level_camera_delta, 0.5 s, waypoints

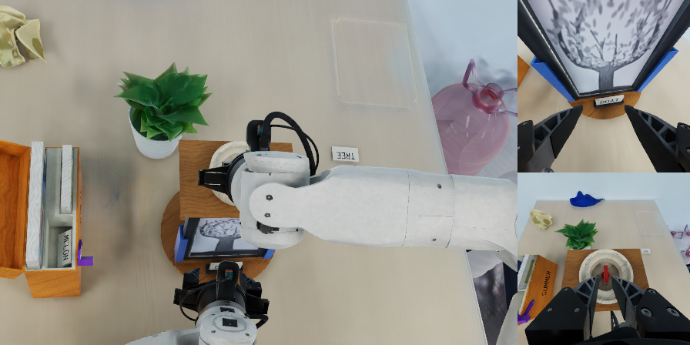R 145 888 466, -1 83 56, 100 -1 4, 19. L 141 1096 379, 7 71 70, 100 -3 -7, 69. Camera 1170, 17 87 47, 98 -19 0

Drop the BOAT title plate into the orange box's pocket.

R500500500500500500501 L514502507500482504501
